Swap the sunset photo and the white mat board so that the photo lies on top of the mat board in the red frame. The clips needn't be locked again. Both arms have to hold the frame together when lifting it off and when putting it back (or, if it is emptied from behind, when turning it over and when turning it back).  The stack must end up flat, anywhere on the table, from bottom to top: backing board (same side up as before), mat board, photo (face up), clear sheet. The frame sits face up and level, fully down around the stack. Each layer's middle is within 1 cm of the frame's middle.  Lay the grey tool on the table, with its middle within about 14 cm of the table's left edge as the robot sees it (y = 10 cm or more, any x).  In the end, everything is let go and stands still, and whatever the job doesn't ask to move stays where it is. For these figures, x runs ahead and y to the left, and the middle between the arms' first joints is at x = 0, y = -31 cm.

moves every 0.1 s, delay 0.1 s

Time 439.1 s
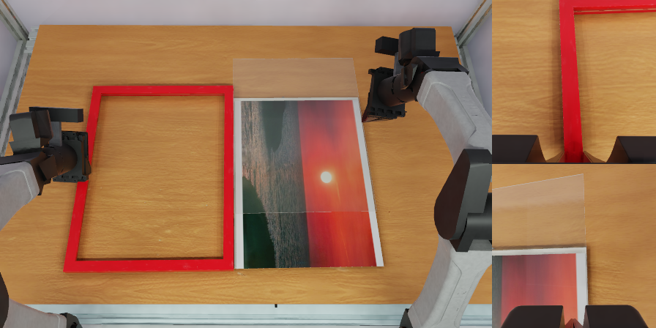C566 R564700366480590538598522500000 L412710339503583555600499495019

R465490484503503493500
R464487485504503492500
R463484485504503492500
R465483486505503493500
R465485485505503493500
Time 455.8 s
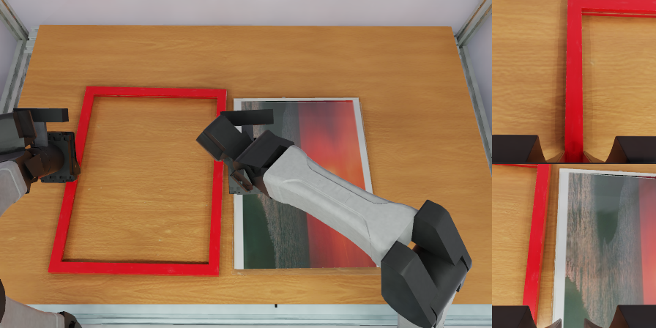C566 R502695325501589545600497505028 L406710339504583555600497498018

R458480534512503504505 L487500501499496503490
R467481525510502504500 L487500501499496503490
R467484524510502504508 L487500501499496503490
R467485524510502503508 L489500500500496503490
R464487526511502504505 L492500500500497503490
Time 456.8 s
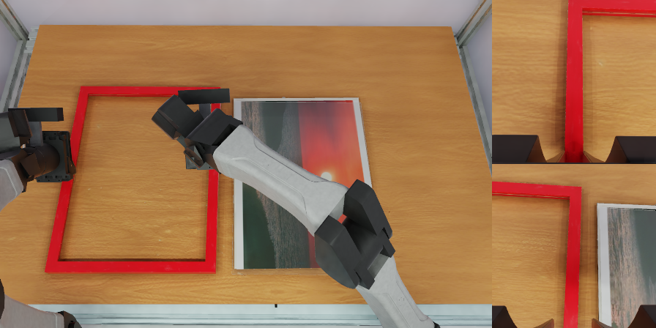C566 R483698341499585553600498504044 L403710339501583555600498500018

R495501502505502501500
R496502501504502500500
R495500502505502501500
R494501502505502501500
R495501502505502501500
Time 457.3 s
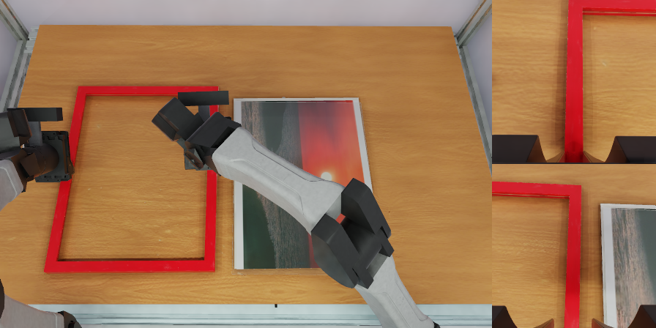C566 R482701341499585553600499504044 L403710339500584555600499501018

R495499502505502501500
R495496501505502501500
R495494501505502501500
R495493501505502501500
R495493501505502501500
R495493501505502501500
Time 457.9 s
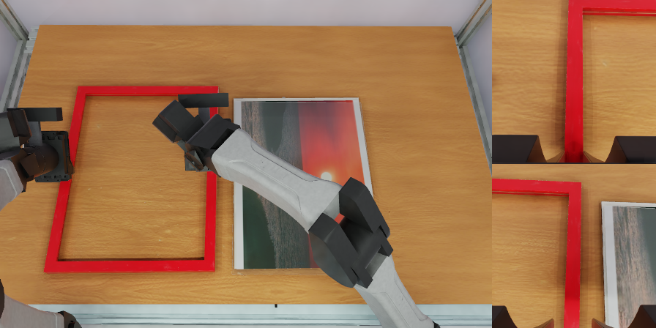C566 R482703342499584554600498504044 L403710339500584555600499501018

R496494500504502501500
R498494501503501501500
R500494502
R500494502
R500493501
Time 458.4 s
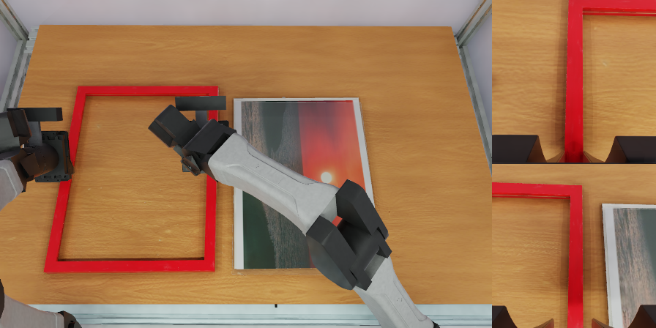C566 R481703342500583556600498503044 L402710339500584555600499501018

R499493501
R499493501
R499494501
R499494501
R499494501
R501505500500500501495
R502515500499501500495
R505521498
R504519498
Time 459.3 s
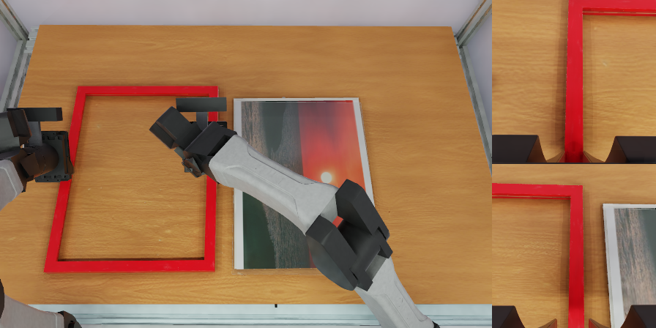C566 R481705342499582557600499502037 L402710339500584555600499501018

R504519498
R503518500
R503519499
R504519499498500498500
R504515499498500498500
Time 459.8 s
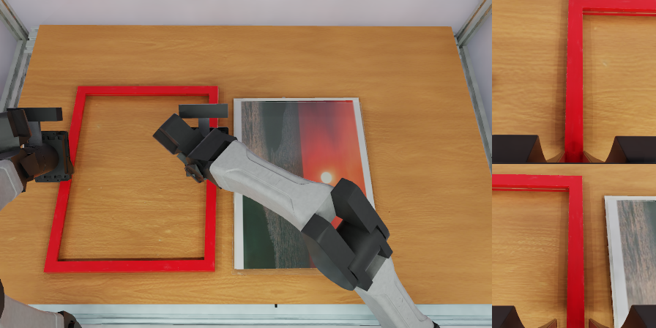C566 R481709342499582557600499502037 L402710339500584555600499501018

R503513499498500498500
R502506500498500499500
R501501501499500500500
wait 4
R503505499499500499496
R503508498498500498500
R504511497498500498500
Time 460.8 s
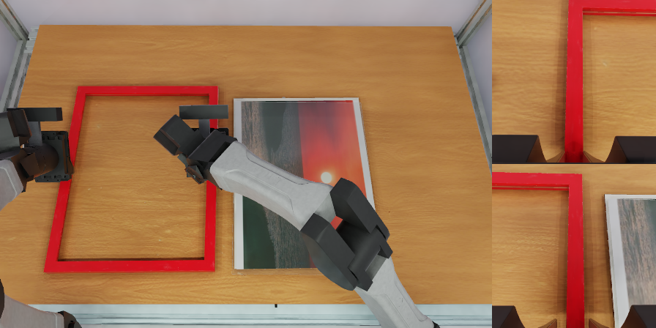C566 R481710342499582557600499502034 L402710339500584555600499501018

R505511497498500498500
R504511497498500498496
R503510498
R502509498
R502509498
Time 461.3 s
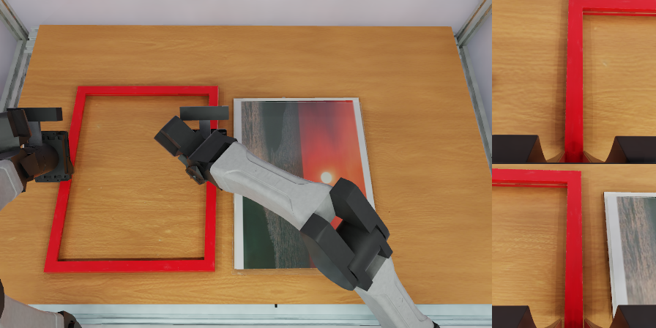C566 R481710341500582557600499502026 L402710339500584555600499501018

R502509498
R502508499
R500503501499500500491
R497498502500500501491
R497497503501500501477
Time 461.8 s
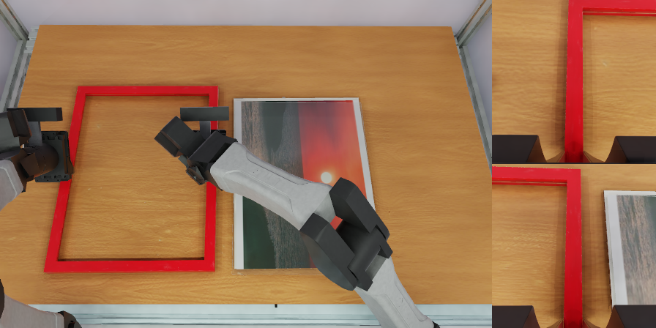C566 R482711341500582557600499502021 L402710339500583555600499501018

R498498503501500501480
R498498503501500500482
R498498503501500500482
R498498503501500500482
R498497503
R498498503
R498497503
R498497503
R498497503
R498498502
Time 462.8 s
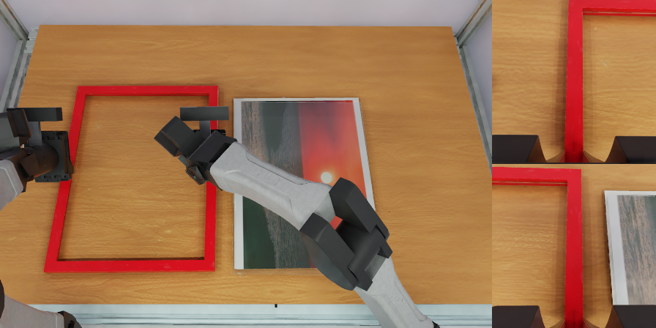C566 R481711341500582557600499502018 L402710339500583555600499502018

R499498502
R499498502
R499498502
R499498501
hold
hold
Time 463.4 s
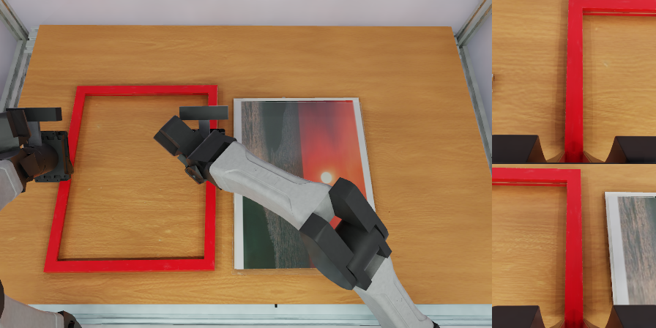C566 R481711341500582557600499502018 L402710339499583555600499502018

hold
R496480504503500503490 L500486503502500501490
R492460507505500506490 L499472506504500501490
R492448507506500506490 L498460507505500501490
R491440507506501508490 L497449512507501502490
R499443503505502507490 L501444513508502503490
R508449498503502505490 L506443512508503502490
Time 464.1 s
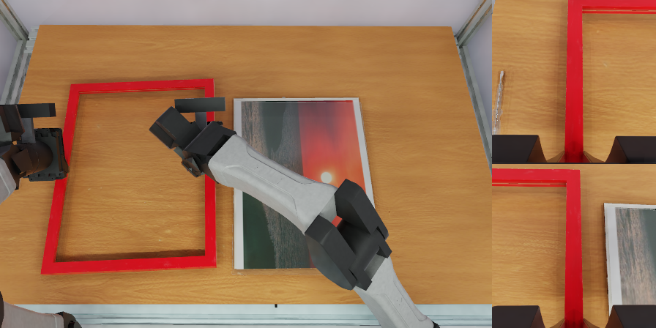C566 R481703342500582557600498504018 L402704338498584554600499504018

R520457496503502504490 L518458506506502501490
R530463496503502504490 L529471502504502501490
R541472495503502503490 L539478501504502501490
R546477494502502503490 L544482500504502501490
R536482494502501503490 L533486498503501501490
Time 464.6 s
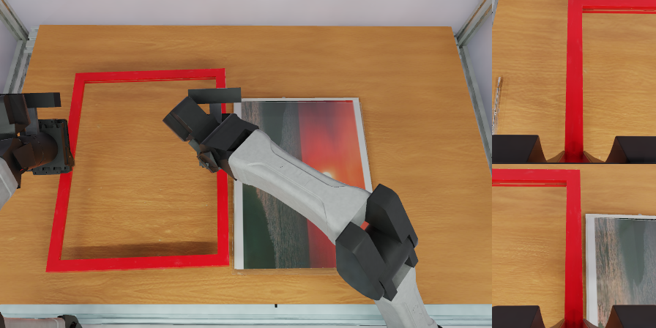C566 R489694341500581559600498503018 L411694337499583555600498503018

R536486493501501502490 L533491496503500501490
R539490492502501503490 L536493495503501501490
R542491491 L539495494503501500490
R544489492503501502490 L541498496502501500490
R545488492503501502490 L541501496
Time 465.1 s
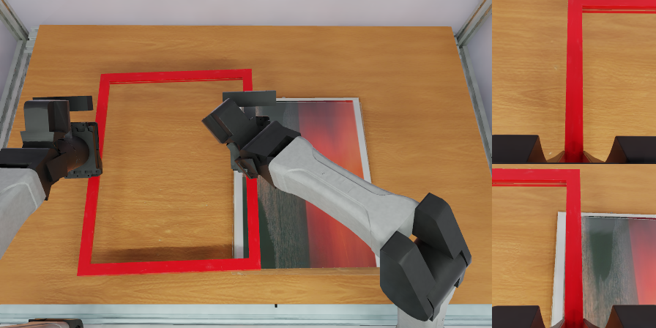C566 R504693339500580560600498503018 L425694335500583556600498503018

R544489492503501502490 L540505496500501501490
R544489492503501502490 L541502497501500500490
R543489492503500502490 L541498500502500501490
R543490492503500502490 L541497502503500501490
R543491491503500502490 L542497502503500501490
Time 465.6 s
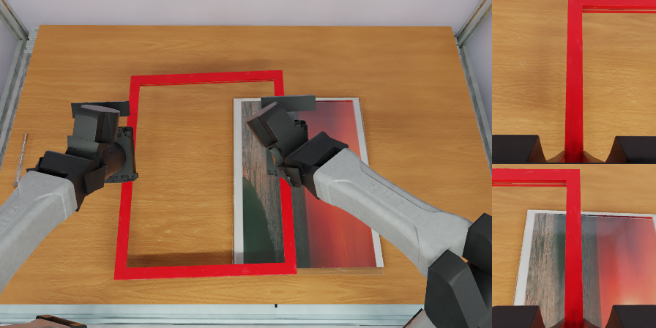C566 R521692337502579561600496503018 L442695334502582558600496503018

R543491491504501502490 L543495503504501501490
R541491492504501503490 L540494503504501502490
R541491492504501503490 L541494503504500502490
R542492491504500503490 L542494503504500502490
R540493491504500503490 L540495502504500502490
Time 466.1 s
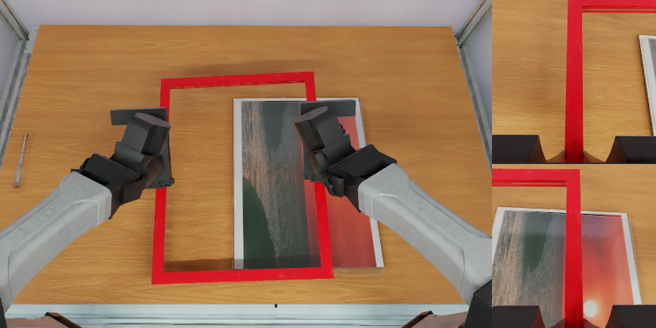C566 R538691335503578563600494502018 L459695332503580560600495502018

R539494490504500503490 L540495501504500502490
R539495490503500503490 L540496500504500502490
R538495490503500503490 L539496500503500502490
R535498490503500503490 L536498500503500503490
R529501491503500503490 L531499501503500503490
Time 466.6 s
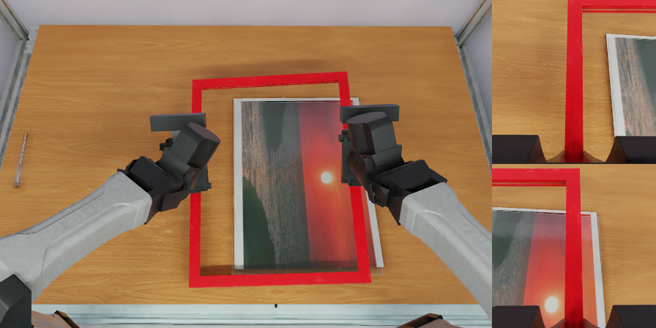C566 R555689333505576565600492502018 L476695330504578562600493502018

R524502490502500503490 L526501501502500503490
R517502491502499503490 L519501501502500504490
R513504492502499503490 L515501502502500504490
R510505492502500504490 L512502502502500504490
R508506492501500504490 L510503502502500504490
